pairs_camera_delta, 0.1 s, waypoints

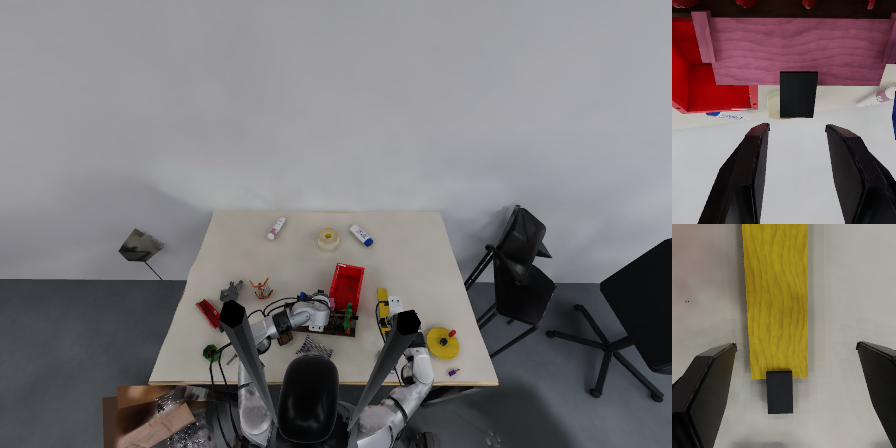R 206 374 1026, 1 35 94, 100 2 -1, 64. L -55 257 968, -2 -7 100, -99 -15 -4, 33. Camera 1061, 1 -65 -76

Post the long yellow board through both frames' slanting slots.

R: position x=-11 y=-11 z=+8 rotation rx=-0.8 ry=-0.1 rz=+0.0 grip=-1 | L: position x=+0 y=+0 z=+0 rotation rx=+0.6 ry=+0.0 rz=-0.5 grip=+1
